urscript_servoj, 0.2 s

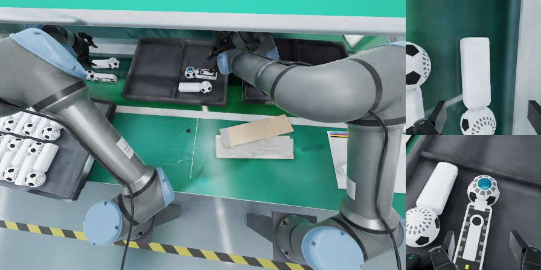R joints -64 -137 -76 -39 128 -74, 708 74 88, -5 66 -75, 97 21 13, 65. L joints -49 -132 -78 -42 75 -52, 736 676 83, 40 -1 -92, 92 0 40, 88. Camera 82 5 760, 36 9 -93, 11 -99 -5
servoj([-1.1189, -2.3952, -1.3204, -0.6774, 2.2421, -1.2838]) # right
rq_move(65) # right
servoj([-0.8538, -2.3060, -1.3614, -0.7318, 1.3068, -0.9105]) # left
rq_move(0) # left

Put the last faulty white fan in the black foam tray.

servoj([-1.1190, -2.3919, -1.3217, -0.6757, 2.2421, -1.2825]) # right
rq_move(64) # right
